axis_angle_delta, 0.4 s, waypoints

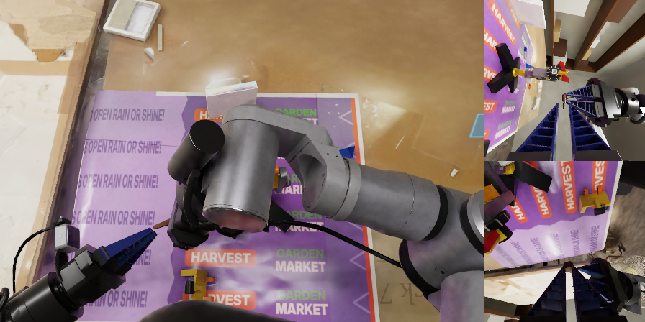R 259 130 213, -9 32 -94, -100 -5 8, 12. L 230 172 200, 79 -61 5, 7 16 98, 19. Camera 153 -4 862, 34 7 -94, 21 -98 0

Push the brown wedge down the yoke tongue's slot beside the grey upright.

right rotation: -0.61 -0.01 0.79 0.1; gripper: 0.0
left position: 1.3 -1.0 0.0; rotation: -0.96 -0.28 0.03 1.1; gripper: 1.8
